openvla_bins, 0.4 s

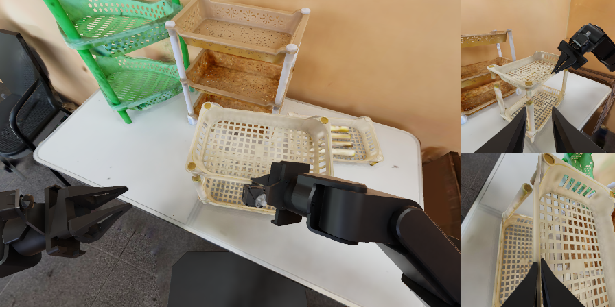R 51 55 405, -59 -11 80, 14 -99 -4, 3. L -177 74 334, 90 -36 25, 43 78 -45, 28. Base. Camera 586, 0 -50 -87

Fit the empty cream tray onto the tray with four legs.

127 132 130 128 126 128 0 128 128 128 128 128 128 74 128 128 128
